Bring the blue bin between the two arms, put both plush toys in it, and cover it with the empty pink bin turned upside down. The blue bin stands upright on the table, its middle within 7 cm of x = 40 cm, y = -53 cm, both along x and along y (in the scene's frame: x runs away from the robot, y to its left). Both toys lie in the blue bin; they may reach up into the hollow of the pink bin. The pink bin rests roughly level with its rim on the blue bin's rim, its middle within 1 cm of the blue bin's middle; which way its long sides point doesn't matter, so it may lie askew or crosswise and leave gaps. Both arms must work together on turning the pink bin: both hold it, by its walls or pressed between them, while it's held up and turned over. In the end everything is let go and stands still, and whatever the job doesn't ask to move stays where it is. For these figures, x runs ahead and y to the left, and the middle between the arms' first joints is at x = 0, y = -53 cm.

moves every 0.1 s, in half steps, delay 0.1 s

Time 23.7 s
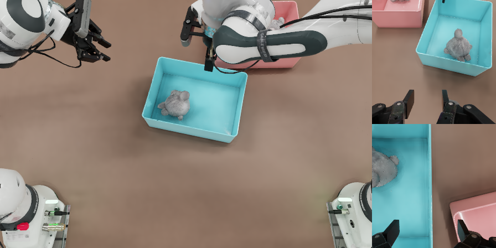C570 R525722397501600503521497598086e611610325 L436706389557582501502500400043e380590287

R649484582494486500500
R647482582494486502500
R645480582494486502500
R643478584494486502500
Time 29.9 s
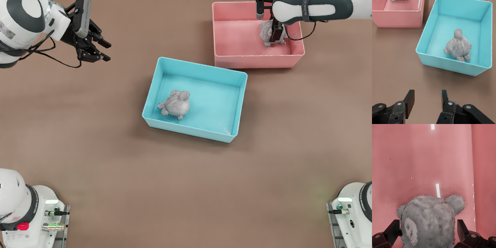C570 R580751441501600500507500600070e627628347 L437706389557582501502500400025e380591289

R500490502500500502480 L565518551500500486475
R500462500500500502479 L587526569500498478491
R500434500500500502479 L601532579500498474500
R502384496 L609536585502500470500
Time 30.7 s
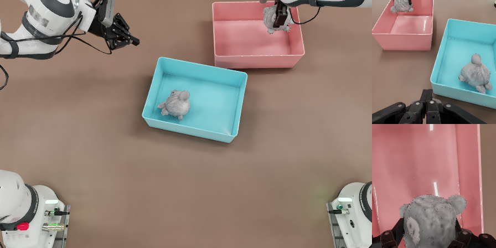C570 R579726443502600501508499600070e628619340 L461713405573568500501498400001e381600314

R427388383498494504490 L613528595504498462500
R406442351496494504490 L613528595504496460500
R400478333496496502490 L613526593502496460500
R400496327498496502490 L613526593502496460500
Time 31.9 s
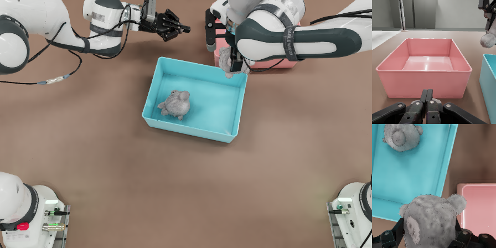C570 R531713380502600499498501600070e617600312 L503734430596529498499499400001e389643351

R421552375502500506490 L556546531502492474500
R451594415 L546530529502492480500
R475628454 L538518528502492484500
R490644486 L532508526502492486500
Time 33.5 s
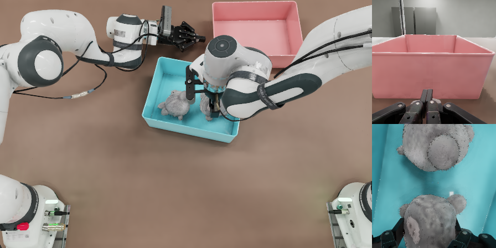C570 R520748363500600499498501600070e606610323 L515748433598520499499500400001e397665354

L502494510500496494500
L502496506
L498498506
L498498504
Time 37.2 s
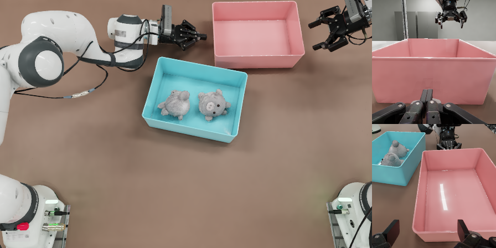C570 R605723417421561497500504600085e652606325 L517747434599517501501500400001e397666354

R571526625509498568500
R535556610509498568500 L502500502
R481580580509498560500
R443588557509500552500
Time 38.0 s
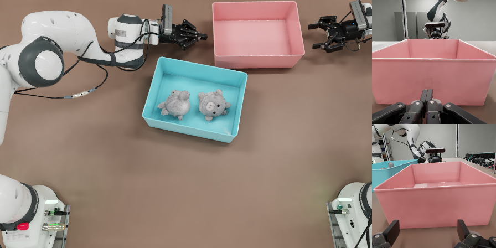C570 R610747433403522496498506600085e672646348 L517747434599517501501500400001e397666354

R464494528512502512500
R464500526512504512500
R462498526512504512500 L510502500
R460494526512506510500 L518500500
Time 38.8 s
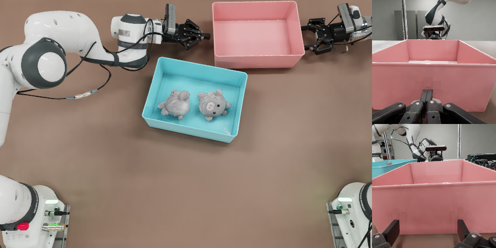C570 R603750433402522495496505600085e669650351 L521746434598518501501499400001e399666353

R476480522510506510500 L512510504
R476480520510506510500 L510510506
R476480520510506510500 L510510506
R476482520510506510500 L512510506
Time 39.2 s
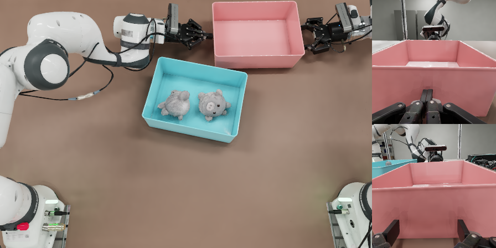C570 R601749434402521495496505600085e669650351 L523745434598518501501499400001e401666353

R476482520510506510500 L512510504
R476482518510506510500 L510510504
R480482518508508510500 L508510504
R482482518508508510500 L508510502
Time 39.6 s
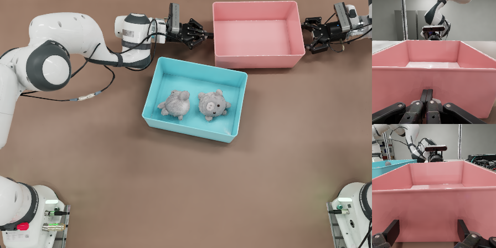C570 R600749434402521495496504600085e668650351 L523745434598518501501499400001e401667353

R484482516508506510500 L508510502
R486482516510506510500 L506510502
R486480516510506510500 L506510500
R486484514508504508500 L506510500
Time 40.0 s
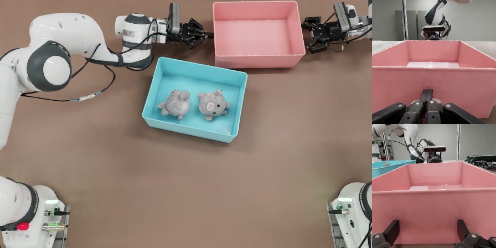C570 R599749435402520497497503600086e668650351 L524746434598518501502499400001e402668353

R488488508506502506500 L506506498
R488490502 L506504498
R490490502 L506500496
R490492500 L506498494
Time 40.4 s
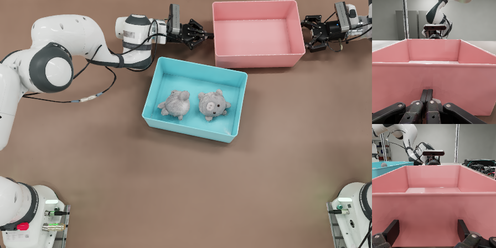C570 R599748436402519498498500600086e668650351 L524747435598518502502499400001e402669352

R490492500 L506496494
R490492500 L506494492
R490494500 L506494492
R490494500 L506494492
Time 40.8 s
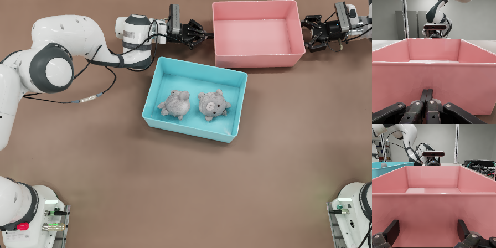C570 R599748436402519499498500600086e668650351 L524747435598518502502500400001e402670352

R490494500 L506494492
R490494500 L506494492
R490494500 L506494492
R490494500 L506494492
R490494500 L506494492
R476488500 L522488496
R462482498 L536482500500498500500
R458458498496498502500 L544458501
R452436495494496502500 L550434495496500498500
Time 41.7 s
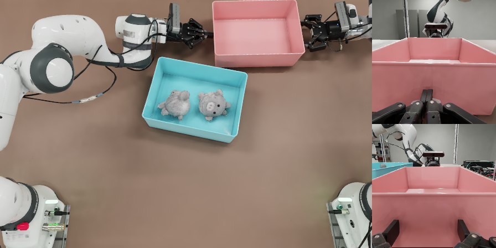C570 R599747437402518500500499600086e669649351 L523747437598519503503500400001e402669352

R452406489482496502500 L550402485486502496500
R450384483470494500500 L548376477474504494500
R444366471458492500500 L542356462464506494500
R438358461450492501500 L537346448456506493500
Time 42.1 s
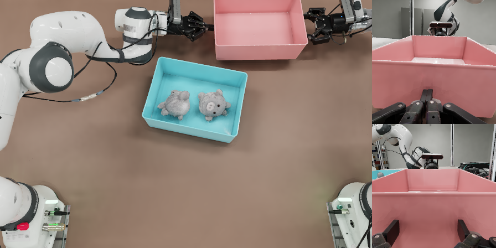C570 R600735440401517501502508600086e668643349 L524737441598519504506490401000e402665352

R427356443438490501500 L525342428444508491500
R415358429430490503500 L515338412438508491500
R403366417418488503500 L503346396424508489500
R397374407408488503500 L495352388414508489500
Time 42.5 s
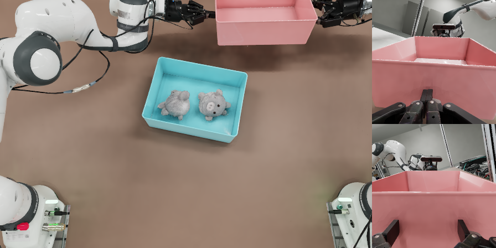C570 R598717438401515498503534594086e667633344 L523721440598517501507464407000e399654351

R385386395398488503500 L485366376402506489500
R379396387390488503500 L478380368396502489500
R369404376384488503500 L470390360390500489500
R364406368382490503500 L464398354386498489500
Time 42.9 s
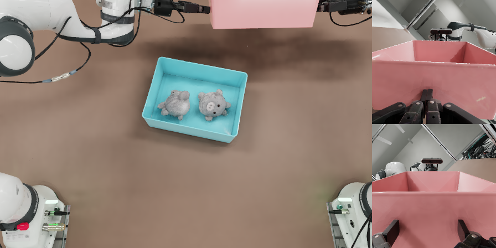C570 R590701428401509491502580560086e662621338 L515703428599510493504419441000e389637348

R358414364382490501500 L458412347388498491500
R356422362386488499500 L454424345390496493500
R356436362388488499500 L454444343390496495500
R356450366388490497500 L456460343390496495500
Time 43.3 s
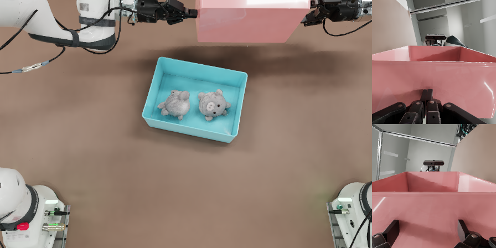C570 R578693413401500489500600506086e657613332 L503692414600501492500400496000e379623341

R359462370386490497500 L460474346388498497500
R363470376384492497500 L464482352386498497500
R363474380384492495500 L464486354386498497500
R361476384384492493500 L464488354386498497500
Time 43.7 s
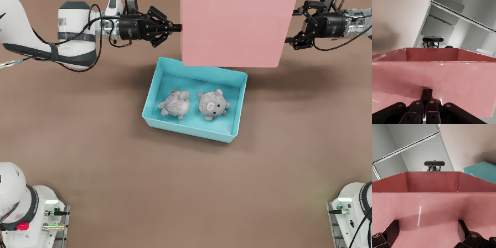C570 R568692400401494491499589455086e652607327 L492691401600495496498411546000e373613333

R361480384390490493500 L462490350394498497500
R359482384398490491500 L462492348400500499500
R363490386412490491500 L466500352412500499500
R367498390422488491500 L470508358424500501500
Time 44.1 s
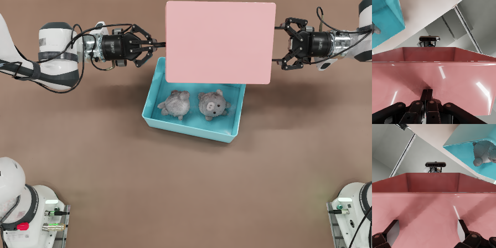C570 R554694385400491496499545411086e646602322 L479692385600492502494455589000e369605323

R379510405436488493500 L481524372438502501500
R389518417446488495500 L491534386446502499500
R401524435454488497500 L505540406456502497500
R409526449458488502500 L513542422460502496500
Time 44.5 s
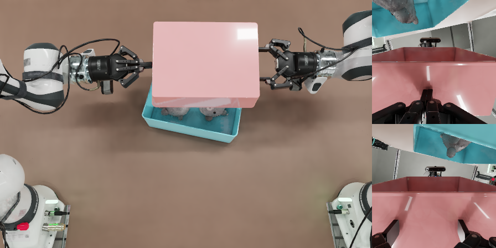C570 R546702373400495498501516401086e642601321 L471700372600495505494484599000e368601318

R414526463468490504500 L517540436468502494500
R418526471474490508500 L521540444476502492500
R422524479484490508500 L525540452484502492500
R426522483490488510500 L529542454490504494500
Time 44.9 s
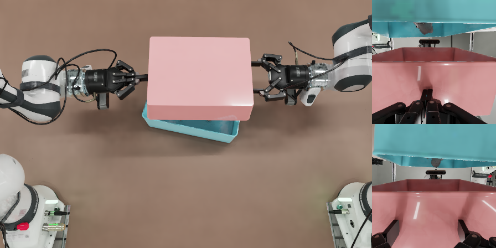C570 R543709368400497499501503400086e641603324 L468707368600495508492497600000e366603321

R432516491496488510500 L534538458498506496500
R434512495500488510500 L536534462502506496500
R438510499502488510500 L540528466504506496500
R440508499504488510500 L542526466506508496500
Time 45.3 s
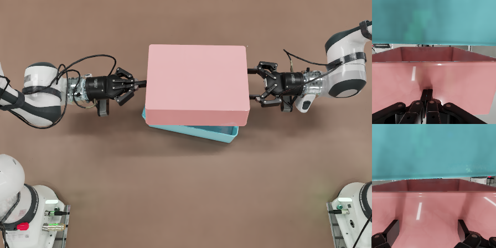C570 R541716367400497500500498400086e643608330 L466714367599495509491503600000e363608327

R442506499504488508500 L544522465506508496500
R442504499504486508500 L544520463506508496500
R444500499504486508500 L544516461506508496500
R444500497504486508500 L546510461506510496500
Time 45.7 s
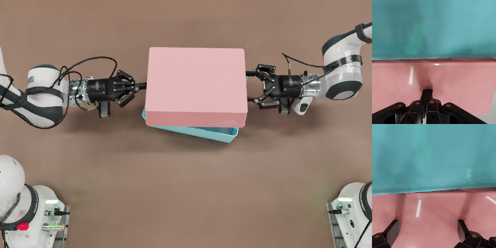C570 R541719367400496501499498400086e643611334 L466719368599495510490503599000e361612331

R456500497504486508500 L536506458506510496500
R466502498504486506500 L526508458506510498500
R476502498504486506500 L517508456506508498500
R486504498504486504500 L505508456504508498500
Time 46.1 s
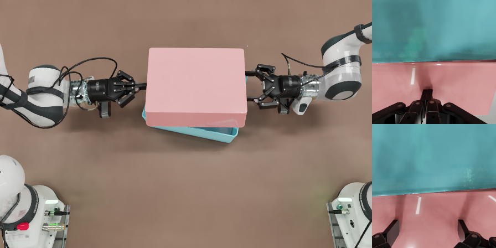C570 R541719367400495501500498400086e644612335 L466719368599494508492502600000e361614332

R486504498504486504500 L504510458504506498500
R486504498504488504500 L506508460
R486502500502488504500 L506508464
R486502500502490504500 L506508466
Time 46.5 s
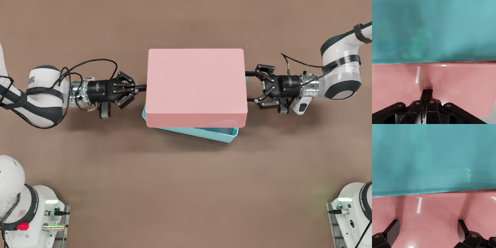C570 R541719367400494499501498400086e644613335 L466719366600493507493502600000e360614333

R486502500502490502500 L506506466
R486502500502490502500 L506506466
R486502500504490502500 L506506468
R486502500504490502500 L506506468
R486502500504490502500 L506506468
R486502500504490502500 L506506468
R486502500504490502500 L506506468
R486502500504490502500 L506506468
R486502500504490502500 L506506468
R498502500504490502500 L494506468504502500540
R510502500504490502500 L482506466504502500540
R522500500502490502500 L470502472504502500540
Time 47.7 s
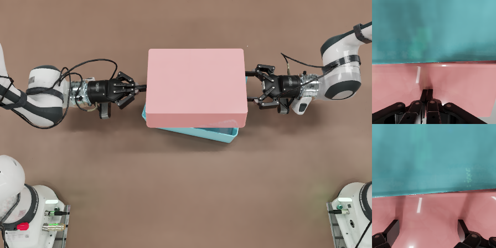C570 R541720367400494499501498400086e644613336 L466719365600493505495502600014e360614333

R534498502502490502500 L456496481504498500540
R552478513502492504500 L436476499502496500540
R566462521502494504500 L420456511502496500540
R584438529502494502500 L406436523502494502532
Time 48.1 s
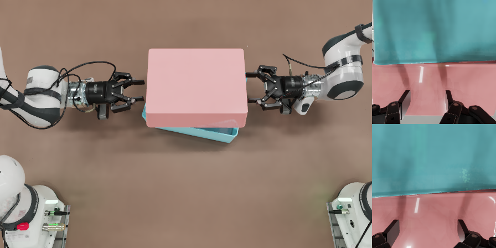C570 R545719367400493497503499400086e645612335 L463718365600491503497501600067e360613331

R598420535500494500500 L396424529502494504519
R598414533500494498500 L402426523502496506506
R590418525500494496500 L412432515500496506500
R564440509500492494500 L436454499500496504500
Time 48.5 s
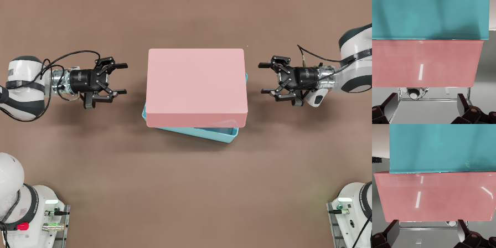C570 R556711373400491498502500400086e648609330 L451709373600491503497500600086e358608325

R542460496500492494500 L456472487500496504500
R526474488498492496500 L470486480
R522482488498492498500 L474492478
R520484490498492498500 L474494478498494502500
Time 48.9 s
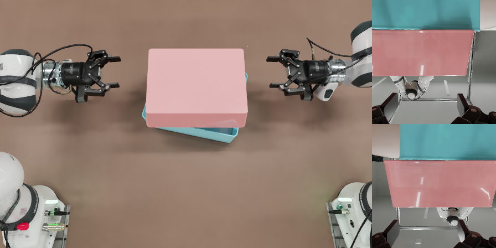C570 R558708373400492497502501400086e648605326 L449706374600493503497500600086e359605321

R520484494498494498500 L474494478498494502500
R518484500 L476494480
R514486502 L482494484
R506492500 L490494490
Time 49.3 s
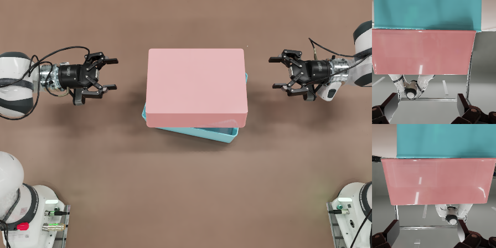C570 R561706373400492495505500400086e647605325 L446706371600493505495501600086e359604319

L498496496
hold
R498504496 L504500506
R498504498 L504502508
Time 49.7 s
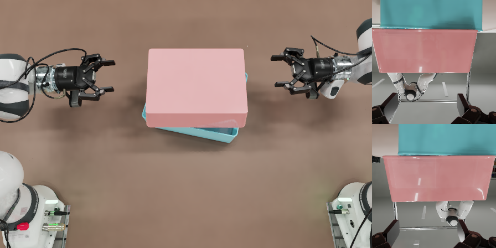C570 R561705373400493495505500400086e647603323 L445705370600494505495500600086e360602317

R498504498 L504502508
R498504500 L504502508
L504502508
R498502502 L504502506
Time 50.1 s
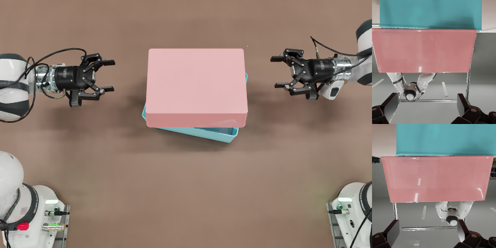C570 R561705372400493495505499400086e647603323 L445705370600494505495500600086e360602317

R500502504 L504502504
R500502504 L504504504
R500502504 L504504502
R498502504 L504504502
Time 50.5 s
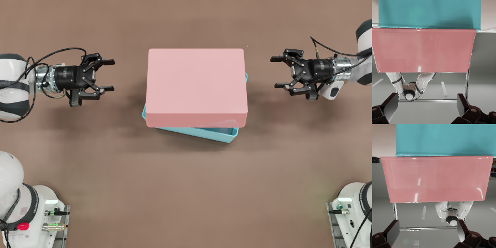C570 R561705372400493495505499400086e647603323 L445705371600494506494501600086e360602317

L504502504
L502502504
hold
R500502504
